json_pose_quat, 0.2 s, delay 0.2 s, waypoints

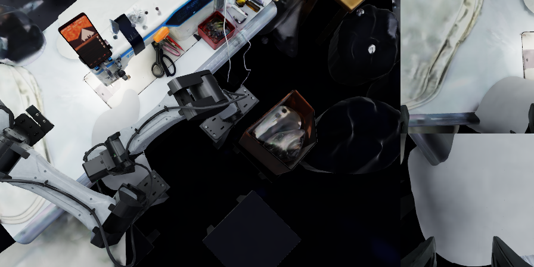R 133 151 66, 25 14 -96, 82 -56 13, 47. L 284 253 308, 47 -1 -88, -2 -100 0, 98. Camera -117 42 1075, 13 -12 -98, -70 -72 0
{"right": {"position": [0.133, 0.151, 0.066], "rotation": [0.002, -0.872, -0.468, -0.144], "gripper": 0.047}, "left": {"position": [0.284, 0.253, 0.308], "rotation": [0.001, 0.970, -0.012, 0.244], "gripper": 0.098}}

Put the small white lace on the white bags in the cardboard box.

{"right": {"position": [0.136, 0.155, 0.036], "rotation": [0.002, -0.872, -0.468, -0.141], "gripper": 0.046}}
